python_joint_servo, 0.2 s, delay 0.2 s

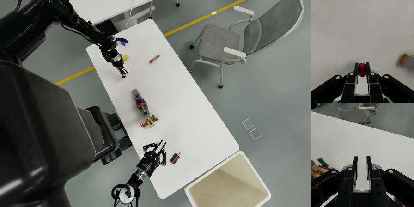R joints 9 -50 7 103 41 27 39, 291 -203 191, 83 37 -42, 43 -90 5, 17. L joints -57 38 21 -67 -134 36 -5, 266 315 47, -4 -20 -98, 24 -95 19, 18. Camera 280 -142 846, 11 21 -97, 89 -46 0
right.servo_j([0.164, -0.864, 0.118, 1.794, 0.714, 0.475, 0.686])
right.gripper.move(0.017)
left.servo_j([-1.000, 0.659, 0.371, -1.173, -2.345, 0.622, -0.094])
left.gripper.move(0.018)

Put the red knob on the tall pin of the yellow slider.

left.servo_j([-0.921, 0.840, 0.366, -1.377, -2.088, 0.329, 0.155])
left.gripper.move(0.004)
